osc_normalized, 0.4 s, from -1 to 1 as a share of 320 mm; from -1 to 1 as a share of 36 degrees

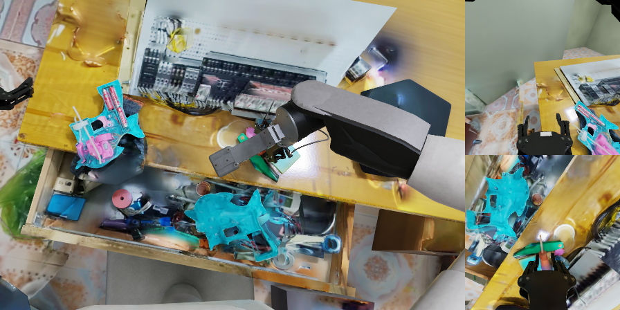R 367 -173 141, 8 4 -100, 91 41 9, 29. L 469 317 239, 79 -24 -57, -30 -95 -1, 70. Camera 153 0 966, 23 -12 -97, -3 -99 12

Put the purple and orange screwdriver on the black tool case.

[-0.032, 0.004, 0.012, 0.000, 0.000, 0.000, 1.00, 0.000, 0.000, 0.000, 0.000, 0.000, 0.000, -1.00]
